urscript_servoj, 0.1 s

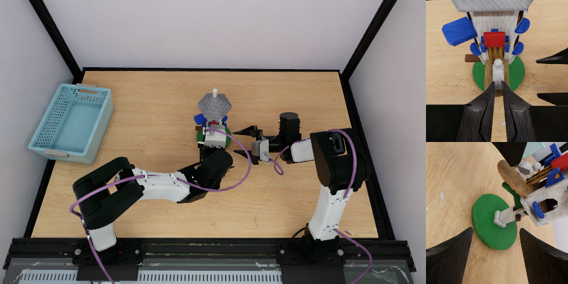R joints 10 112 44 32 -76 -79, 350 -89 84, 4 99 -14, 73 7 68, 60. L joints -61 104 50 33 -56 -17, 325 -9 137, 98 -6 -19, -7 -100 -1, 9. Camera -152 0 963, 50 -1 -87, 0 -100 1
servoj([0.1708, 1.9570, 0.7625, 0.5562, -1.3226, -1.3708]) # right
rq_move(83) # right
servoj([-1.0692, 1.8076, 0.8786, 0.5696, -0.9698, -0.3023]) # left
rq_move(229) # left

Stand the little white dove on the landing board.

servoj([-1.0697, 1.8140, 0.8450, 0.6048, -0.9705, -0.3017]) # left
rq_move(255) # left
